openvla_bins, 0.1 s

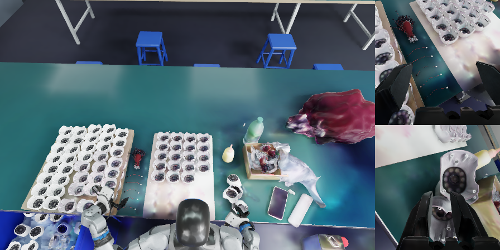R 229 412 1061, -28 -44 85, 52 -82 -25, 22. L -311 317 971, 43 -25 87, 87 37 -32, 82. Camera 1184, -1 -57 -82

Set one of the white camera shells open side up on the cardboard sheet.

128 128 128 128 128 128 69 128 128 128 128 128 128 255
